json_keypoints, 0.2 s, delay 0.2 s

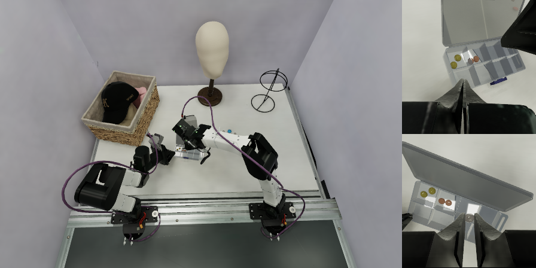R 312 52 60, 54 12 -83, 18 -98 -2, 12. L 284 145 40, 72 -61 -32, -50 -78 38, 0. Camera -170 16 945, 53 -1 -85, -3 -100 0
{"right": {"points": [247.9, 37.9, 160.2, 309.4, 68.2, 60.4, 315.3, 36.6, 59.7]}, "left": {"points": [196.9, 218.6, 77.7, 278.7, 137.2, 43.3, 288.6, 152.9, 35.8]}}

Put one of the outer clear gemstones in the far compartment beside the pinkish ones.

{"right": {"points": [248.7, 39.5, 144.2, 308.6, 61.1, 42.0, 312.3, 41.5, 41.9]}, "left": {"points": [192.4, 221.4, 70.1, 273.3, 142.2, 29.2, 282.5, 158.1, 21.4]}}
